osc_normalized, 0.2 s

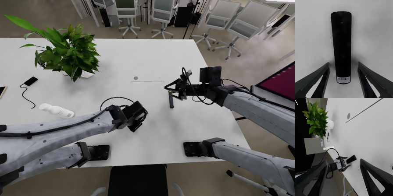R 297 -129 169, 28 84 -47, 1 -49 -87, 79. L 165 74 18, 13 -16 -98, -77 -64 0, 66. Camera 61 8 564, 44 -3 -90, -3 -100 2

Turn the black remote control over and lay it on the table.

[0.000, 0.000, 0.000, 0.000, 0.000, 0.000, -0.59, 0.002, -0.001, 0.000, 0.000, 0.000, 0.000, -0.33]
